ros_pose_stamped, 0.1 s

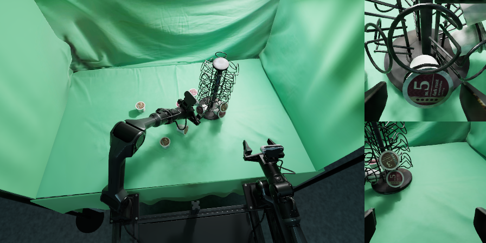R 176 -286 151, 95 6 -30, 3 -100 -9, 100. L 409 -67 67, 43 -73 -54, -86 -50 -1, 74. Camera -163 46 991, 48 -3 -87, -8 -100 -1
right_pose: {position: {x: 0.1755, y: -0.2858, z: 0.1508}, orientation: {x: -0.807, y: 0.014, z: -0.588, w: 0.048}}
right_gripper: {position: 0.0998}
left_pose: {position: {x: 0.4088, y: -0.0667, z: 0.0668}, orientation: {x: 0.759, y: -0.440, z: 0.419, w: 0.235}}
left_gripper: {position: 0.0740}

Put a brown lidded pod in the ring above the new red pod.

right_pose: {position: {x: 0.1819, y: -0.2793, z: 0.1537}, orientation: {x: -0.818, y: -0.006, z: -0.573, w: 0.051}}
right_gripper: {position: 0.0736}
left_pose: {position: {x: 0.4080, y: -0.0634, z: 0.0680}, orientation: {x: 0.759, y: -0.439, z: 0.419, w: 0.235}}
left_gripper: {position: 0.0744}
